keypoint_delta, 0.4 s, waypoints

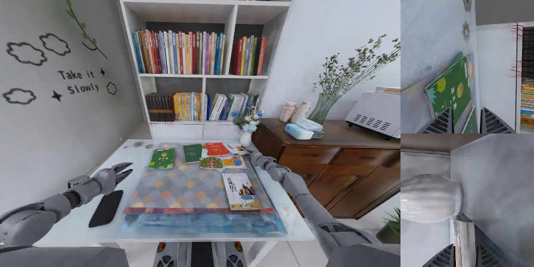R 396 575 722, -12 33 94, 4 94 -33, 23. L -365 459 432, 16 37 91, 7 -93 37, 30. Base. Camera 609, 1 49 87, 100 -2 0

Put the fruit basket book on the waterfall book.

R500507491501483499499441521 L500499501501505498501497501 B500500500
